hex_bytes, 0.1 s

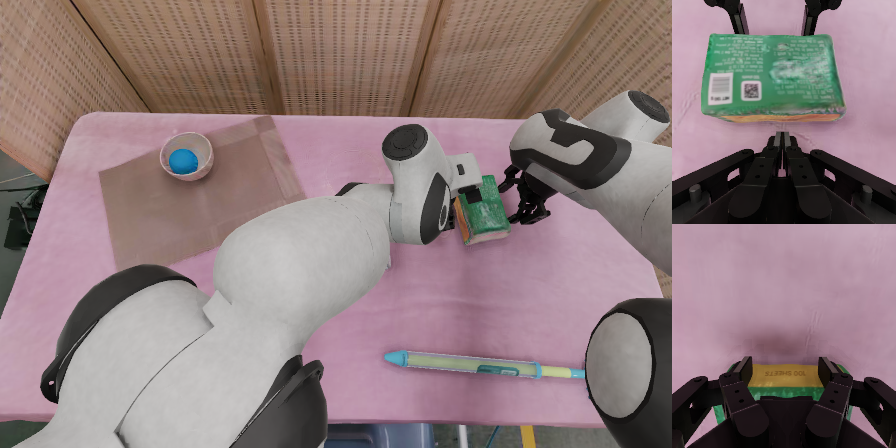R 397 725 343, -18 98 -2, 10 0 -99, 68. L 258 721 318, 47 88 3, 11 -2 -99, 2. Camera 762, 1 93 37, 100 -1 0

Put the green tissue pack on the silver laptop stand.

80080080080080080033C82A800813800800800FF1
